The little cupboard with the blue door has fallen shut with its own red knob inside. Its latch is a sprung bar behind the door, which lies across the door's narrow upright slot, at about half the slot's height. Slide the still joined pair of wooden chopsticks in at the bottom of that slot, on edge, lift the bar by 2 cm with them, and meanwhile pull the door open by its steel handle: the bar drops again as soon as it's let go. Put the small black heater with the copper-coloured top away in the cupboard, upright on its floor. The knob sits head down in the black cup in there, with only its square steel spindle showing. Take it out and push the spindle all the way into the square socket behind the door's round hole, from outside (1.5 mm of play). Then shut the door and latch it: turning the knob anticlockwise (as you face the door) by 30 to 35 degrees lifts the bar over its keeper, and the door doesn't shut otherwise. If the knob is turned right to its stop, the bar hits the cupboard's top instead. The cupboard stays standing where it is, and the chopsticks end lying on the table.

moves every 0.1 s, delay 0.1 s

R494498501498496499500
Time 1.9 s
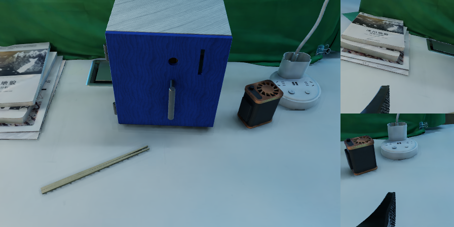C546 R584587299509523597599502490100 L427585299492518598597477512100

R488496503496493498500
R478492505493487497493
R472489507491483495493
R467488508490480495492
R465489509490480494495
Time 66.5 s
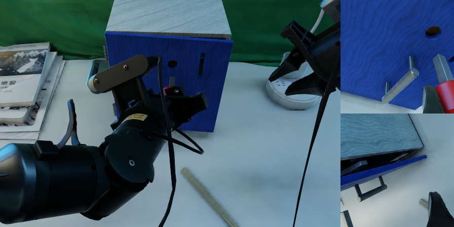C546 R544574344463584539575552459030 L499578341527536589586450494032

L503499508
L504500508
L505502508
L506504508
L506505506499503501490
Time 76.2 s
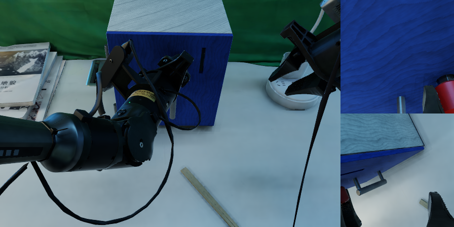C546 R544574344463584539575552459031 L501577360532519593556417498032

L500500500498500521490
L499500500498500521490
L499500500499501517490
L499500500499501514490
L499500500499501508490
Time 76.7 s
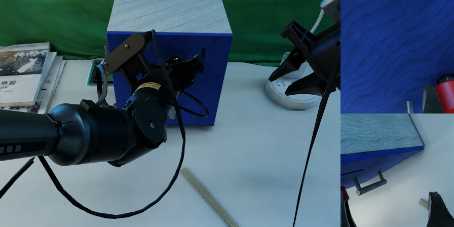C546 R544574344463584539575552459031 L501577360525527593576435499032

L499500500499501504490
L499499500499500501519
L500499500499500500519
L500499500500501500516
L501501498
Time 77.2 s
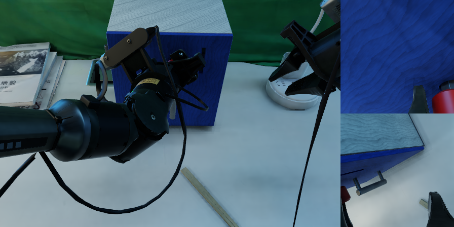C546 R544574344463584539575552459031 L499577361522529593579439500048

L503501497
L503502497
L502502497
L502502497
L502501498
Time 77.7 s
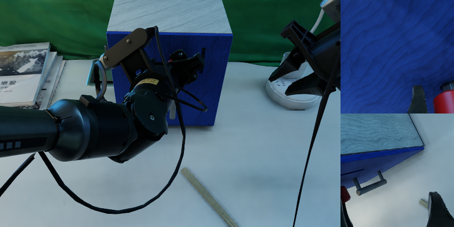C546 R544574344463584539575552459031 L499577361523529593579439499049

L502499491
L502499483
L502498472
L500497467
L498496476
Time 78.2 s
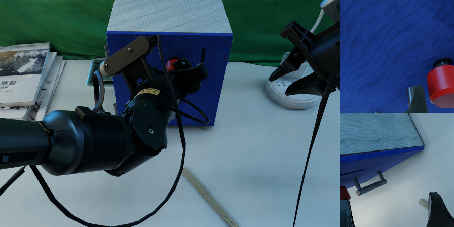C546 R544574344463584539575552459031 L501578354525530592580439498049

L497494480500497499500
L497492482
L497492481
L497494483
L497495487
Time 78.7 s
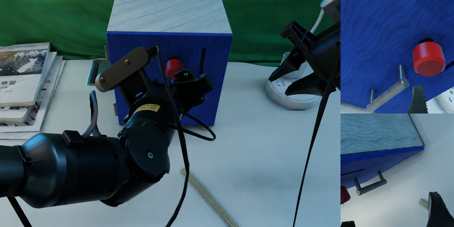C546 R544574344463584539575552459031 L501575345525529592579438498049

L497496490500499501506
L497496491500499501506
L497497491
L497497491
L497497491
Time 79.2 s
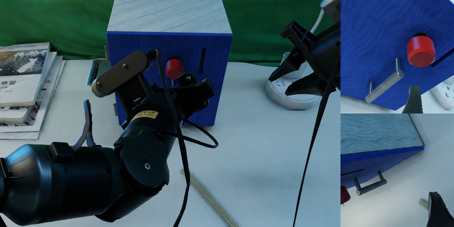C546 R544574344463584539575552459031 L501573341526529592579438498054

L497498494
L497499497
L497500499
L497500499
L497499499
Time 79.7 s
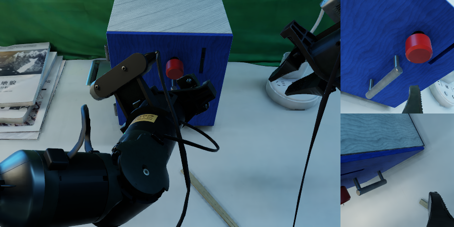C546 R544574344463584539575552459031 L501573339525529592579438498054

L498499499
hold
hold
hold
hold
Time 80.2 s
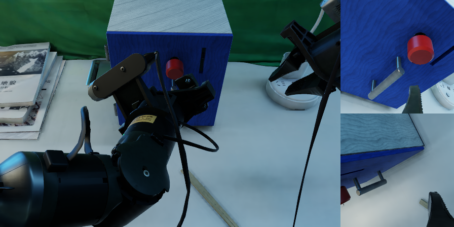C546 R544574344463584539575552459031 L500572339524529593579439499054

hold
hold
hold
hold
hold
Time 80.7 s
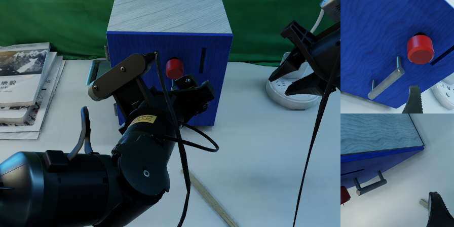C546 R544574344463584539575552459031 L500572339524529593579439499055

hold
hold
hold
hold
hold
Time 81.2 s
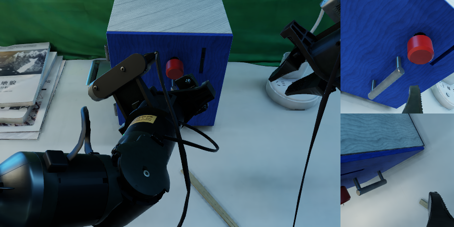C546 R544574344463584539575552459031 L500572339524529593579439499055

done
